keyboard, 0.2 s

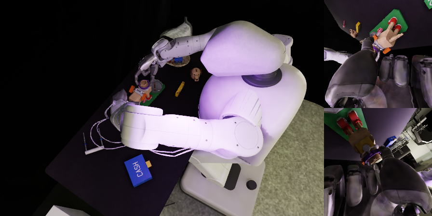R -94 909 697, -8 77 -63, 99 0 -13, 56, tips -55 -62 202, -54 -133 202, -25 -77 96, -5 -81 91, 14 -87 80. L -161 893 573, 29 87 40, -80 0 60, 77, tips -53 51 200, -53 142 199, -22 72 103, -2 75 100, 16 82 87. Camera 1045, 0 86 51, 100 0 0

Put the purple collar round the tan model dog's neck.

R> f6 s1 x13 L> z2
